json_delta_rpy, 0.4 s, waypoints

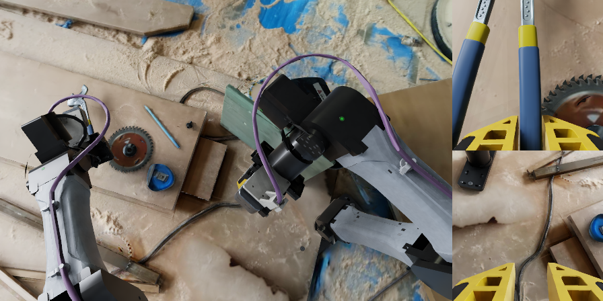R 174 -73 235, -3 70 -71, 98 17 12, 20. L 508 128 91, 48 -17 -86, -28 -96 4, 13. Camera 152 1 769, 21 -16 -96, -62 -78 0

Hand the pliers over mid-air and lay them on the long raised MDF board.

{"right": {"grip": 0.20}, "left": {"position": {"x": 46.6, "y": 22.1, "z": -17.9}, "rotation": {"roll": 0.4, "pitch": -6.9, "yaw": 9.5}, "grip": 0.00}}
